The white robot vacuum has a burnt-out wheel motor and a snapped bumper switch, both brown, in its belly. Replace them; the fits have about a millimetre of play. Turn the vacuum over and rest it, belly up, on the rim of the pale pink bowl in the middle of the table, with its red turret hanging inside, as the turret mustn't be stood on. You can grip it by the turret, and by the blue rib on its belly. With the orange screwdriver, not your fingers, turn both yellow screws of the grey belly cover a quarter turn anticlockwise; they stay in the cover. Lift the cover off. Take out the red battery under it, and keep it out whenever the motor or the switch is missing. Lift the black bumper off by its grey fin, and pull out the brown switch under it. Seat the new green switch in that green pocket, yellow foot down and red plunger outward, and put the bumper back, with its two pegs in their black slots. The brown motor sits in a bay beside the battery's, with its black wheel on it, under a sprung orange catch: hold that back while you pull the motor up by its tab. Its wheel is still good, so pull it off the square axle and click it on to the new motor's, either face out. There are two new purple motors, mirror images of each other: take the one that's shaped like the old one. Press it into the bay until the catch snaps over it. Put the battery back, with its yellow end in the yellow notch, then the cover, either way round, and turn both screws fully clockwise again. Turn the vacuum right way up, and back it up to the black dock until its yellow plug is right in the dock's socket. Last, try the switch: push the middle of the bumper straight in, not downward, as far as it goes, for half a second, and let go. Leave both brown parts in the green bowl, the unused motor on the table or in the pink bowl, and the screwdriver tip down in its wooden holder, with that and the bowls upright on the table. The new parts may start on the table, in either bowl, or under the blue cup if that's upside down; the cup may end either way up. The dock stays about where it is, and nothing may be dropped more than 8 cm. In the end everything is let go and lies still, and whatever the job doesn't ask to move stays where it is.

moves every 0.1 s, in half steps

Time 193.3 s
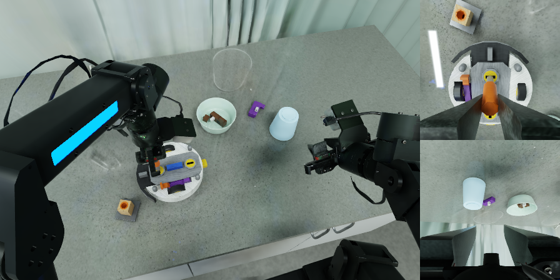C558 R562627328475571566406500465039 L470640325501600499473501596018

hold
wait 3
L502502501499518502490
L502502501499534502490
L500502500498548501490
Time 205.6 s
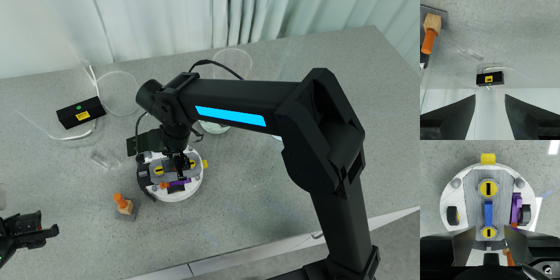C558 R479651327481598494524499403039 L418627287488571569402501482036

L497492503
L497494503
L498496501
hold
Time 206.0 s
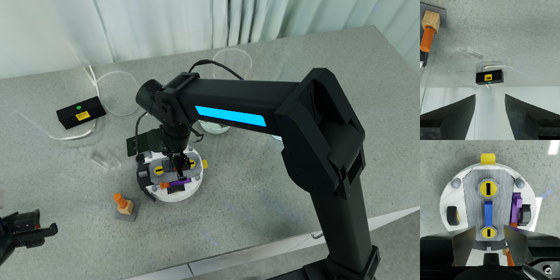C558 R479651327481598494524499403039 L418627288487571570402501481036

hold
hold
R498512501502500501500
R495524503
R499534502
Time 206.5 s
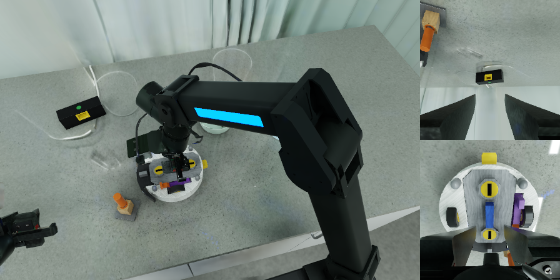C558 R479653328481598495524499403039 L418626288487571570402501482036

R502538499
R502522501
R499510502
R499502502502500501461
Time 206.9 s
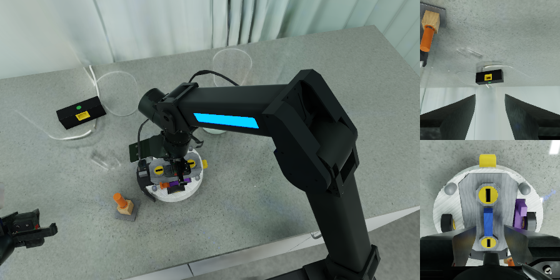C558 R479657327481598495524500403033 L418626288487571570402501482036

R502502501500500500461
R502502501500500500474
R502502499500500500489
R502502499500500500489
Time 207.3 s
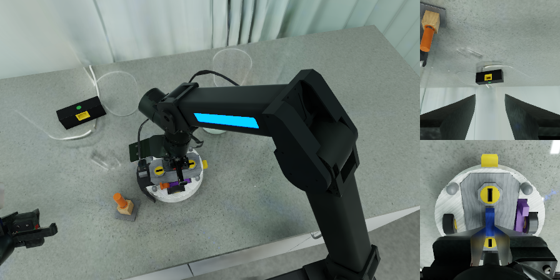C558 R479657328480598495524500403012 L418626288487571570402501482036

R502502499500500500489
L509498513499516502530
L517498523499530504530
L526496540495554509519
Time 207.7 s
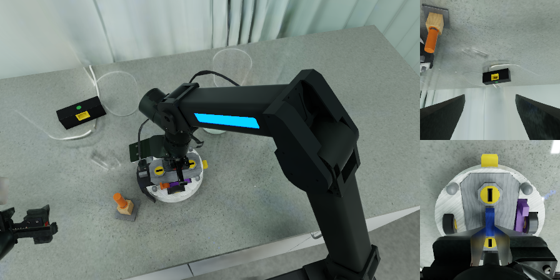C558 R479657328480598495524500403012 L419626291495571570400499494064

L532496550494570513500
R505480497499500498490 L536496557498582514500
R505460495497500497490 L541496557502586515500
R498438499500498500490 L542494559509588513500
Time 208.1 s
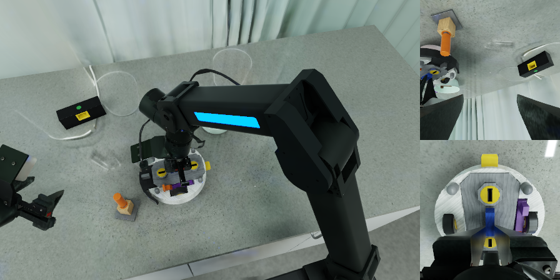C558 R481655326484598492524496403012 L424625302523573565410491542066

R483420508504498509490 L544494560514588510500
R464416527515492535490 L546492560521586508500
R458424534521484553490 L546492558526586505500
R456432540528472572490 L546490560533584501500
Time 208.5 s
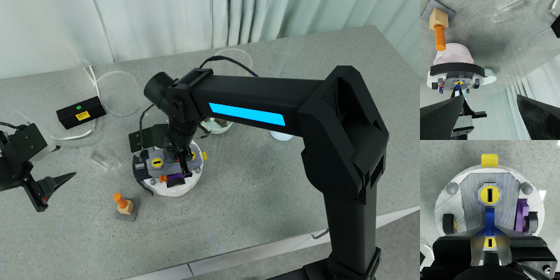C558 R479646329467594497529507405012 L430624316551567554444478580066

R456432546535464584490 L546492560538580496500
R456428546545456587490 L547488563545576494500
R454422548553454587490 L549488563550572491500
R457418542562452583490 L549486565555566488500
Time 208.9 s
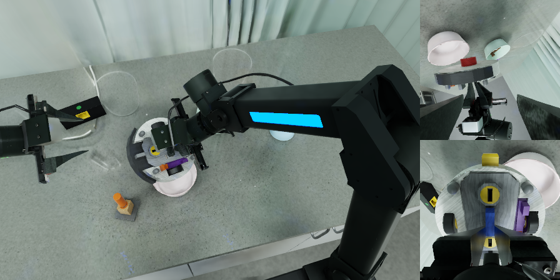C558 R477642335430572503539542418012 L436622330575551543484452586066

R460414539569452581490 L548488567560560485500
R463412536575454576490 L547492564558548485500
R468414533578454573490 L545498562555540488500
R474422528582454566490 L548506546539526492500
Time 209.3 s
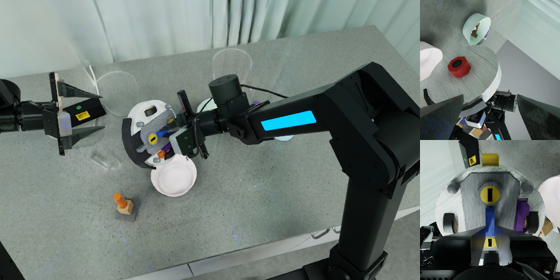C558 R473636342407538504531581450012 L444621344589532534504423563066

R479424525587456561490 L551514533524516496500
R481430524587460555490 L551516520505508495500
R484430522588464551490 L547520509493502494500
R486440521572474540490 L529516500487500494500
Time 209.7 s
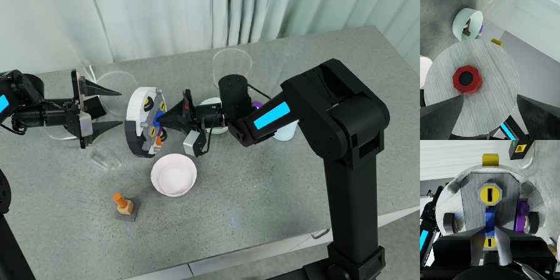C558 R471631347401511494511599495012 L452623348591528531507417556066

R489450518556480530490 L513506497491500495500
R493460511535488518490 L505504495491498495500
R496464505522494512490 L504506493491498495500
R495466503514498508490 L504504495491500495500
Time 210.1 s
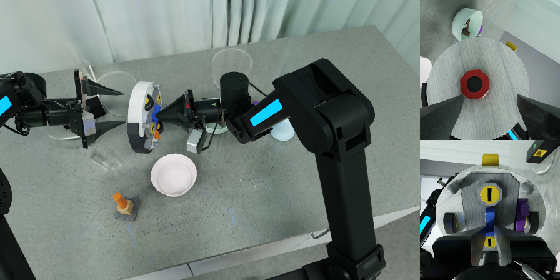C558 R471629348401505489504599510012 L453623349591528531506418557066

R495468505512498508490 L504504493491500495500
R495470505511500507490 L504504495493500496500
R495468505511500507490 L503506497
R497474503509500506490 L502504499
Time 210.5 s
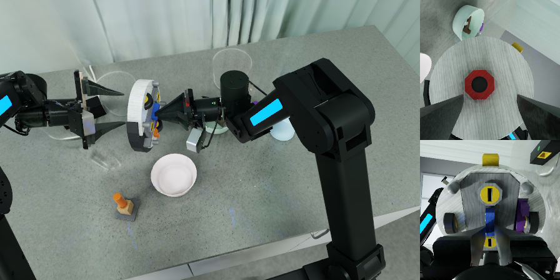C558 R470627348401504489502599513012 L453623348591528531505419559066

R497480503505500504490
R498490501
hold
hold
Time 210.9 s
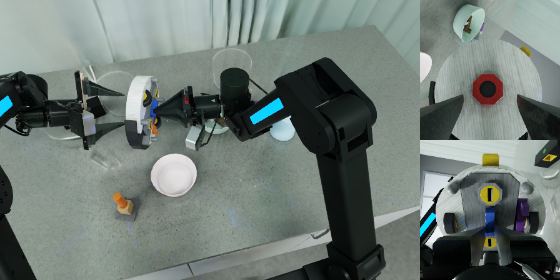C558 R470626349401503488501599515012 L453623348591528531505420559066

hold
hold
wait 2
L509506505506500500500
L518510511511502497500
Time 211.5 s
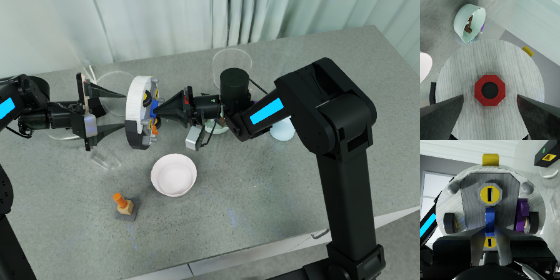C558 R470626349401503488501599514012 L454625348591527530504419559066

L527508514509502498500
L530504510502500499500
L519502507
L504494507
